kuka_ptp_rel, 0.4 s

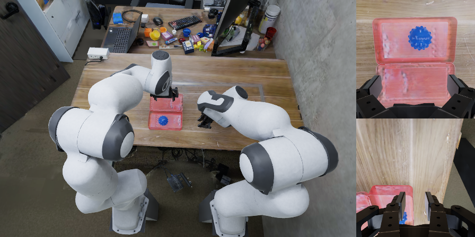R joints 19 -8 -5 -154 44 145 21, 396 -102 150, 1 43 -90, -100 0 -2, 27. L joints 21 3 -38 -130 3 132 116, 500 97 203, 0 0 -100, 0 100 0, 85. Camera -111 7 1143, 47 1 -88, 4 -100 0

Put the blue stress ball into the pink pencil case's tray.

END
